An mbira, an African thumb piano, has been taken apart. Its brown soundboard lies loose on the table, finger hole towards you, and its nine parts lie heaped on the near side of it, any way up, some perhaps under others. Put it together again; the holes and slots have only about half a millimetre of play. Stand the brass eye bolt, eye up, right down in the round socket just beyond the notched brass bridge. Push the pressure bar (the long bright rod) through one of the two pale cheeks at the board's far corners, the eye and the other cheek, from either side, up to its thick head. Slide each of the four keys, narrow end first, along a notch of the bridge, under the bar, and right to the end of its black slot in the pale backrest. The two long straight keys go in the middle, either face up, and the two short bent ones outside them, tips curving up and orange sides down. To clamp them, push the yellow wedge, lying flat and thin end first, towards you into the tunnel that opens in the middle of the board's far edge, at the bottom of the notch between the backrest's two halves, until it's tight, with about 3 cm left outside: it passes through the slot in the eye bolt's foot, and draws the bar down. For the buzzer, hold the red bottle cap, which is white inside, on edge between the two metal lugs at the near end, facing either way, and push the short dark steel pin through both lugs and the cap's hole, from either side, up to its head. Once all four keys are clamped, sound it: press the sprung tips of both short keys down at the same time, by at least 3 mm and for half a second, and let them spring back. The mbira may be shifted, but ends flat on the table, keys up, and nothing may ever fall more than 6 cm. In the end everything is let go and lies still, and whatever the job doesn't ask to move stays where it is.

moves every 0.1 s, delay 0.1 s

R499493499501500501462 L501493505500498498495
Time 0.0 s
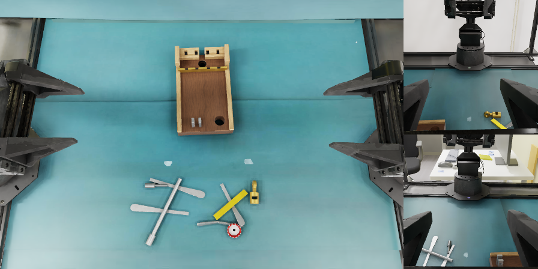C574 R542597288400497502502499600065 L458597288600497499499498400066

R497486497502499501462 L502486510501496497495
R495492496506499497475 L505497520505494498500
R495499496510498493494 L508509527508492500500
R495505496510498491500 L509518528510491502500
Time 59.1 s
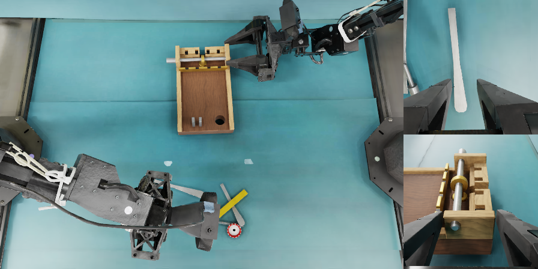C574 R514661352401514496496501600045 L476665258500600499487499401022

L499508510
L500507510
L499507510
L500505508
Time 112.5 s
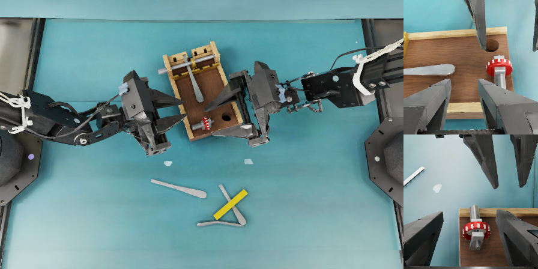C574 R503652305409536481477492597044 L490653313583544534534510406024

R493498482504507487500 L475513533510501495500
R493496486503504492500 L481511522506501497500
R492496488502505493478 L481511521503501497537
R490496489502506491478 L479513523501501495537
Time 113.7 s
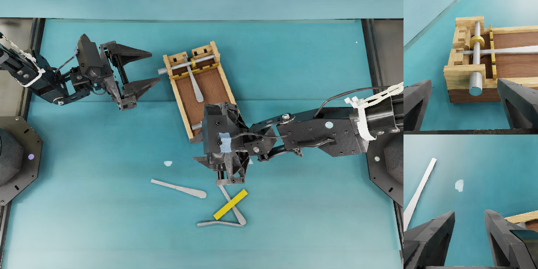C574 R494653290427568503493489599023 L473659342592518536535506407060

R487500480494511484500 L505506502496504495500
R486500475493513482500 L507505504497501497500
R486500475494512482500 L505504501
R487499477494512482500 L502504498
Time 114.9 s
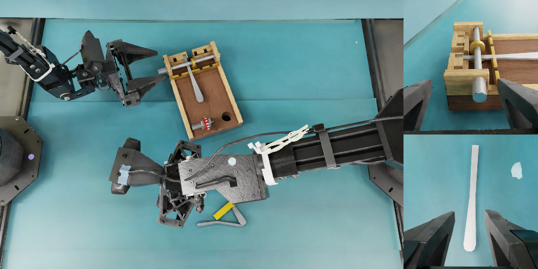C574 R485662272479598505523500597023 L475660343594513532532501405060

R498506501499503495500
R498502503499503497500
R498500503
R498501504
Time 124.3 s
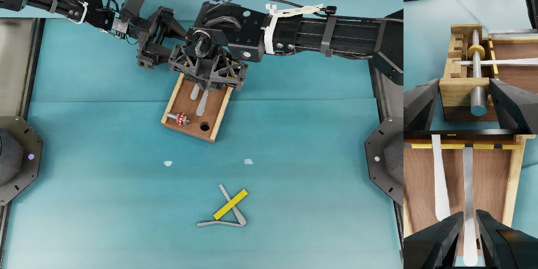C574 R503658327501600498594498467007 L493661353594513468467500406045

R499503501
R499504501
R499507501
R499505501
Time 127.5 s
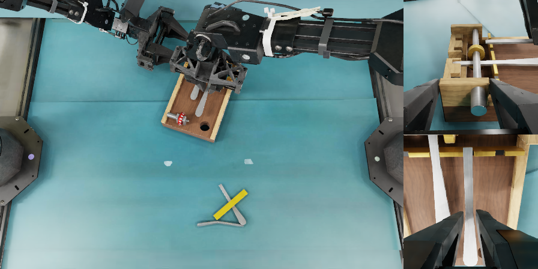C574 R502661328499600498594500465007 L493661353594513468467500406045

R503506501
R504505500
R504504499
R505505499
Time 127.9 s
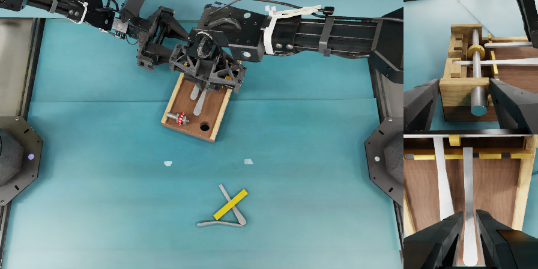C574 R502661328498600497593501464007 L493661353594513468467500406045

R505505499
R503503499
hold
hold
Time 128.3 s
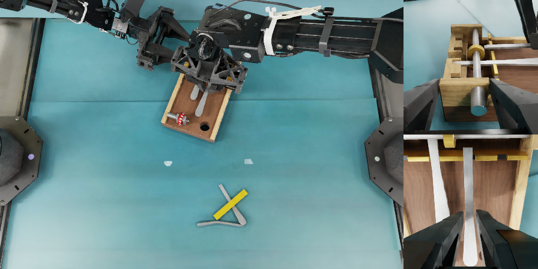C574 R503662328499600497594500465007 L493661353594513468467500406045

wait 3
R501502501
R501504501
R501504501
R501503500
hold
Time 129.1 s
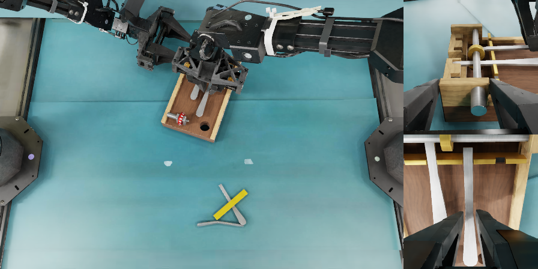C574 R503663328499600497594500465007 L493661353594513468467500406045

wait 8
R501501502
R502501505 L500500499
R502500508
R503500510500501501494 L501500499
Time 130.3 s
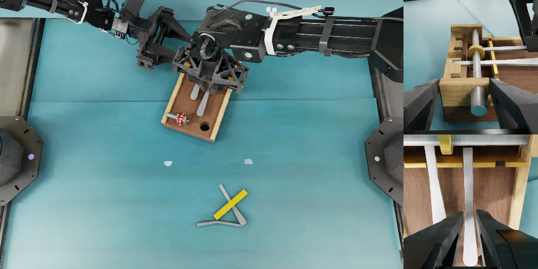C574 R504663329499600497594500465007 L493661353594514468467500406045

R502500507 L501499498
R502501507
R502500507
R502500507
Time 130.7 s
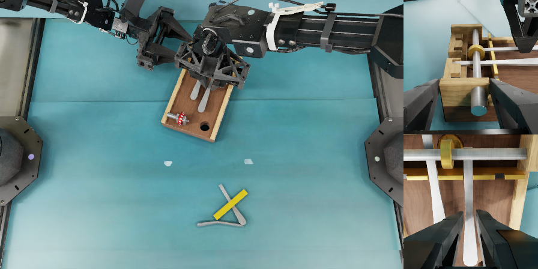C574 R504664331498600497594501465007 L493661353594514468467500406045

R503500508
R502500508
R502499507
R502500507501500500494
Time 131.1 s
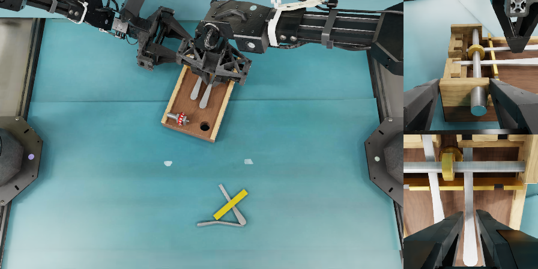C574 R505663333498600497594501465007 L493661353594514468467500405045

R502500509
R503501509
R503500510502500500494
R503501510
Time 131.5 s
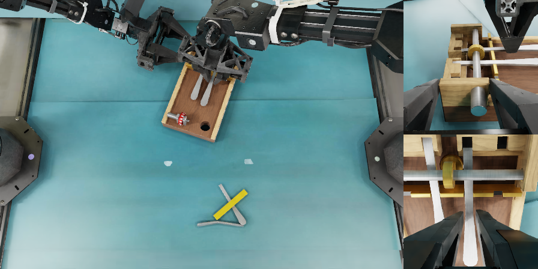C574 R506664335498600497594501465007 L493661353594514468468500405045

R503501510
R504500511
R504500513
R506501515501503500494 L500500499500501500490
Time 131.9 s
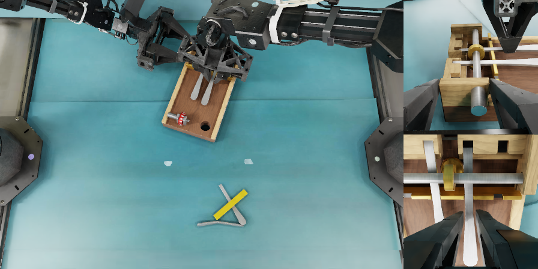C574 R506664336498600497594501466007 L493661353594514468468500405045

R506500516501506500494 L501500497
R507501518501506500494 L502500496
R509500520501506500494 L503500495500502500490
R510500522501506500494 L503500494
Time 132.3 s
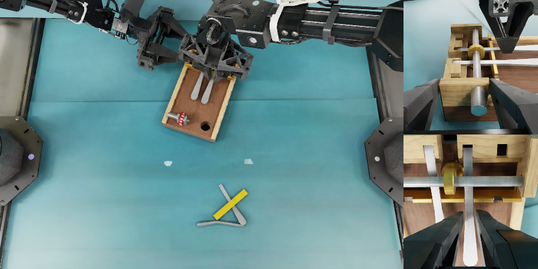C574 R506664336497600498594502465007 L493661353594514468468500405045

R510501521501506499494 L503500493
R510500521501505499494 L503500493
R510500520501504499494 L503500493
R508500518501503500494 L502500494
R507500516 L502500495
R505500513502502500494 L501500497
R505500510 L500500499500501500490
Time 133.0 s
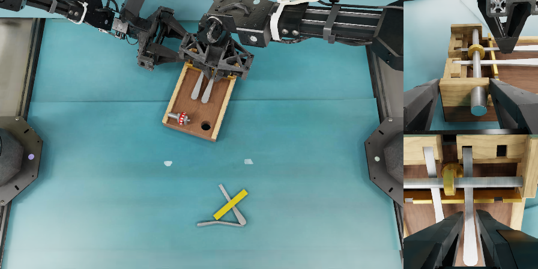C574 R506664337497600497593502464007 L493661353594514469468500405045

R503501507501501499494 L499500500
R502500505
R502500505
R502500506
R502500506
R502500506
R502500506
R502500506
R501500505
R501500505
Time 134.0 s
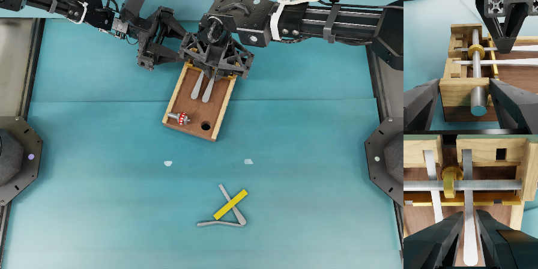C574 R507664337497600498594502465007 L493661353594514469468500405045

R501500505
R501501505
R501499502
R500499500500500500494
R500498500
hold
R500499500500499500514
R500499500500499500512
R500499500500500500508
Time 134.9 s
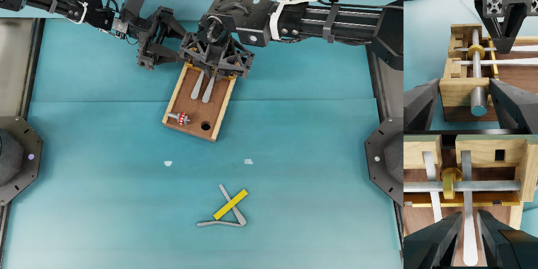C574 R507664338498600498593501464014 L493661353594514468468500405045

R496499496
R496499496
R497499496
R497494494
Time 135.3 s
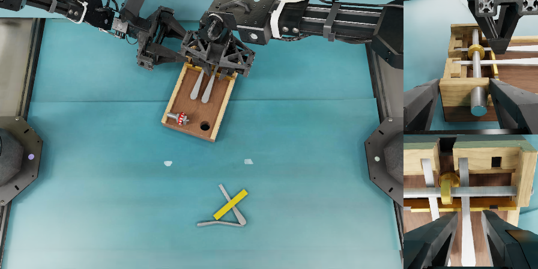C574 R508663338499600498593500464018 L493661353594514468468500405045

R496489492
R496482484
R496476476
R498479463500502502500 L500500502
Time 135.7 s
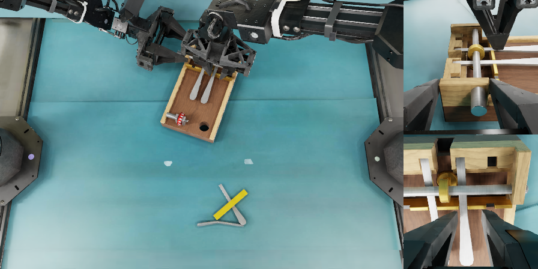C574 R508661338499600498593500463018 L493661353593514467467500406045

R501487452500505501500 L500500502
R505495447500506500500 L500500502
R504497458500504500500
R506499460499504500500
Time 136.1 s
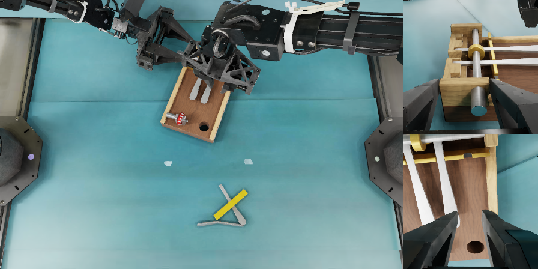C574 R508657325498600499590501455018 L493661353593514467467500406045

R508500458499505499500
R508500451499506499500
R506501458499503499500
R507501458500503499510
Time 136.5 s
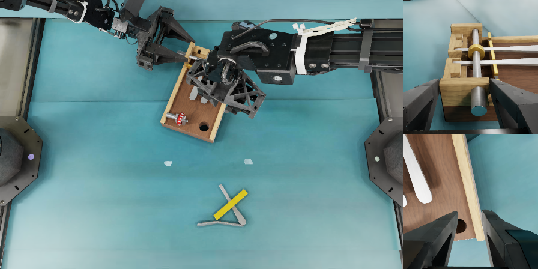C574 R510657314499600499585500448018 L493661353593514467467500406045

R510502458500505499510
R510502451500506499505
R508502459499503499500
R509502459499503499500
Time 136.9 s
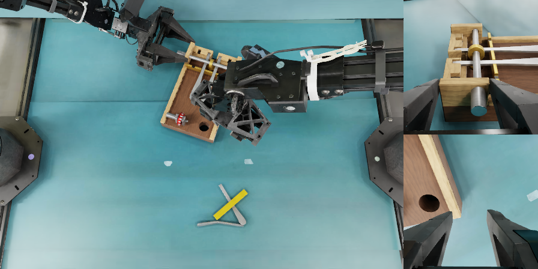C574 R513657302499600500581501441027 L493661353593514467467500406045

R511503458499506499500
R512503451499506499500
R510503459499503499500
R511503460499503498500
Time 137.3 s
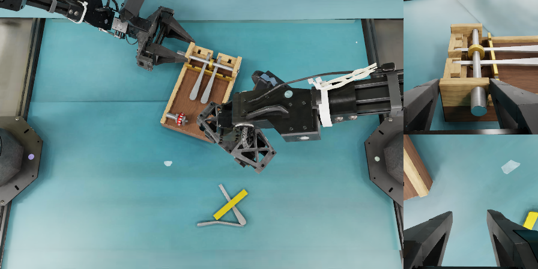C574 R515657290499600500575501434027 L493661353593514467467500406045

R512504459500506498500
R513504454500506498500
R512504459499503498500
R511508468499503498500
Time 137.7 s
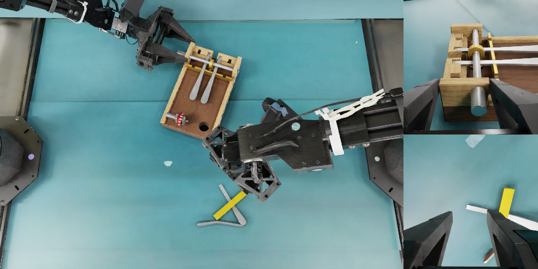C574 R517657278500600500569501428027 L493661353593514467467500406045

R510512475500504498500
R510514477500504498500
R510514478500503498500
R510515482499502497500
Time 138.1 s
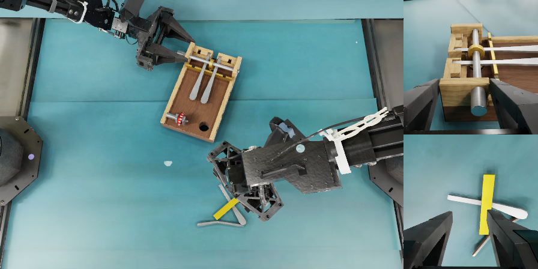C574 R518659271498600501564502423027 L493661353593514467467500406045

R510513486499501497500
R509514490500500496500
R509515491500499497500
R508516492500498497500
